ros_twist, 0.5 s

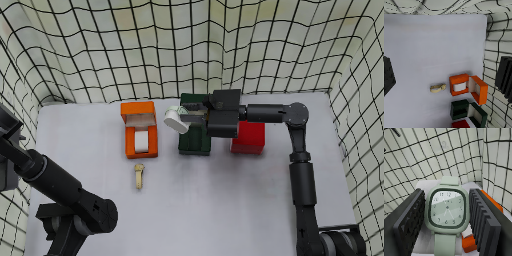R 586 11 292, 22 96 -16, 93 -26 -27, 34. L 471 410 370, 34 7 -94, 94 -10 34, 80. Camera 77 54 1232, 44 -5 -90, -11 -99 0

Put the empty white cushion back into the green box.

right_twist: {linear: {x: 0.000, y: 0.000, z: 0.000}, angular: {x: 0.00, y: 0.00, z: 0.00}}
right_gripper: {position: 0.000}
left_twist: {linear: {x: 0.132, y: -0.015, z: -0.034}, angular: {x: 1.03, y: -0.29, z: -0.82}}
left_gripper: {position: 0.080}
